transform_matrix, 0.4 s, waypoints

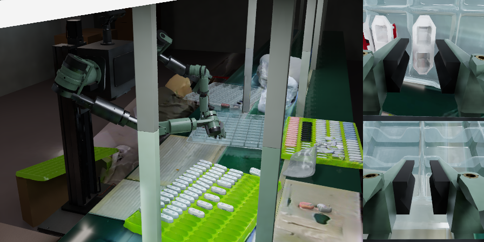R 445 246 33, -8 77 -64, 99 10 0, 14. L 321 415 42, -3 24 -97, 9 -97 -24, 25. Camera 938 -1677 846, -32 88 -34, 94 34 0
right matrix: -0.068 0.995 -0.077 0.445 0.634 0.102 0.767 0.246 0.771 0.003 -0.637 0.033; gripper: 0.014
left matrix: 0.995 0.091 -0.028 0.321 0.095 -0.966 0.241 0.415 -0.005 -0.243 -0.970 0.042; gripper: 0.025

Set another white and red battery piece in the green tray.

right matrix: -0.062 0.995 -0.076 0.454 0.641 0.098 0.762 0.227 0.765 -0.001 -0.644 0.064; gripper: 0.016
left matrix: 0.996 0.090 -0.027 0.320 0.094 -0.967 0.238 0.416 -0.005 -0.239 -0.971 0.040; gripper: 0.027
